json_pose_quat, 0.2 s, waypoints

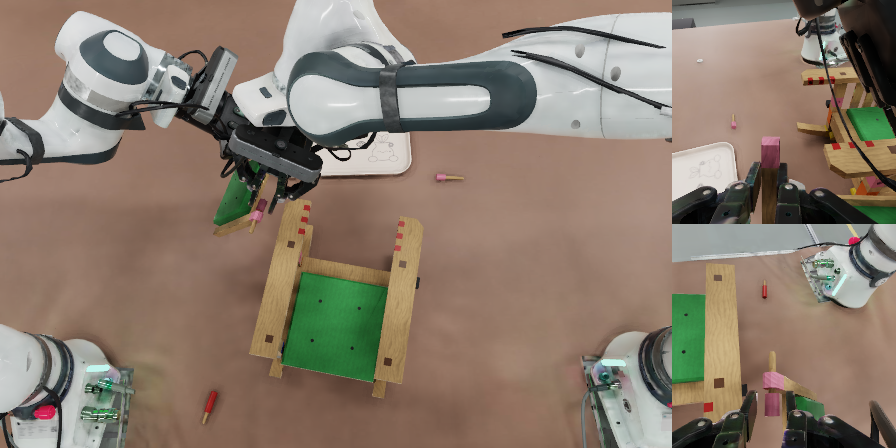R 246 137 268, -40 37 -84, 31 92 26, 25. L 358 122 237, -25 -80 -55, -95 30 -1, 14. Camera -82 7 1034, 35 2 -94, -1 -100 -2
{"right": {"position": [0.246, 0.137, 0.268], "rotation": [0.233, -0.121, -0.950, -0.166], "gripper": 0.025}, "left": {"position": [0.358, 0.122, 0.237], "rotation": [0.381, 0.519, -0.710, 0.284], "gripper": 0.014}}

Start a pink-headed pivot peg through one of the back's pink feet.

{"right": {"position": [0.252, 0.130, 0.282], "rotation": [0.236, -0.120, -0.950, -0.164]}, "left": {"gripper": 0.000}}
